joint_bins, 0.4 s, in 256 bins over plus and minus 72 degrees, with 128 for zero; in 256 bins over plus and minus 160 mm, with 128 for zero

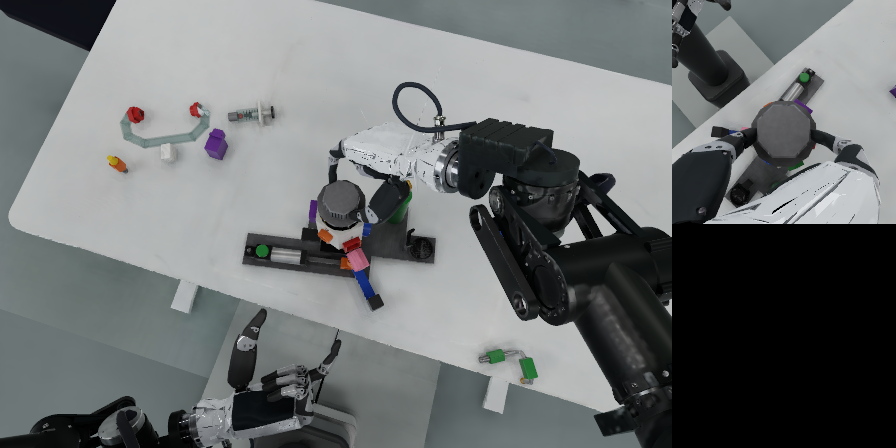R joints 94 -9 -21 49 -54 23 28, 419 49 211, -44 34 -83, 62 79 0, 43, tips 0 97 197, -1 169 206, -11 117 143, -31 122 144, -48 129 144. L joints 11 22 -26 -105 -64 -20 16, 246 41 166, 98 -6 19, 1 -95 -32, 92, tips 25 75 196, 26 190 207, 31 119 145, 50 121 142, 66 128 140. Camera 241 -21 760, 25 12 -96, 36 -93 -2

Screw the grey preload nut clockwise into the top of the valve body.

127 128 128 128 128 127 128 0 128 128 128 128 128 128 128 128 128 128 128 128 128 128 128 128 128 128 128 128 128 128 255 128 128 128 128 128 128 128 128 128 128 128 128 128 128 128
